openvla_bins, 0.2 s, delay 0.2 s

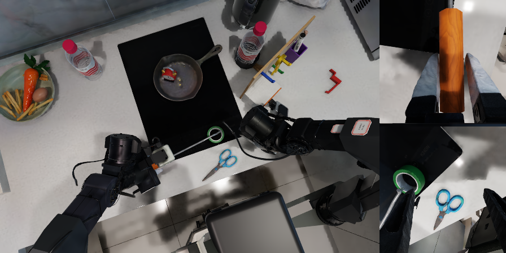R 179 31 819, -18 -1 98, 84 52 16, 64. L -91 104 783, 36 -4 93, 47 87 -14, 22. Camera 906, 0 -16 -99

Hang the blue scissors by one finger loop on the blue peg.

120 137 131 109 130 143 184 128 128 128 128 128 128 1
